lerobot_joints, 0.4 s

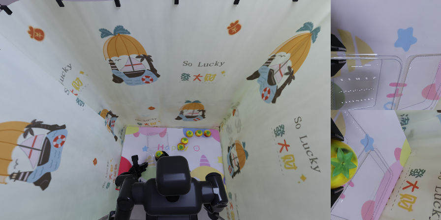R joints 22 -12 47 -111 2 31 -11, 270 94 106, 65 51 -57, 62 -79 0, 69. L joints 47 17 10 -124 42 53 -1, 200 218 52, 43 -36 -82, 2 -91 41, 12. Camera 55 16 1454, 44 1 -90, -3 -100 -2
{"right_j1.pos": 21.7, "right_j2.pos": -12.2, "right_j3.pos": 47.1, "right_j4.pos": -110.6, "right_j5.pos": 1.6, "right_j6.pos": 30.8, "right_j7.pos": -11.0, "right_grip.pos": 64, "left_j1.pos": 46.7, "left_j2.pos": 17.2, "left_j3.pos": 9.6, "left_j4.pos": -124.1, "left_j5.pos": 42.3, "left_j6.pos": 53.5, "left_j7.pos": -1.4, "left_grip.pos": 11}

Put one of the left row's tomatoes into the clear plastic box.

{"right_j1.pos": 10.8, "right_j2.pos": -6.7, "right_j3.pos": 55.1, "right_j4.pos": -95.7, "right_j5.pos": -0.9, "right_j6.pos": 28.7, "right_j7.pos": -9.8, "right_grip.pos": 49, "left_j1.pos": 46.7, "left_j2.pos": 17.2, "left_j3.pos": 9.6, "left_j4.pos": -124.1, "left_j5.pos": 42.3, "left_j6.pos": 53.5, "left_j7.pos": -1.4, "left_grip.pos": 3}
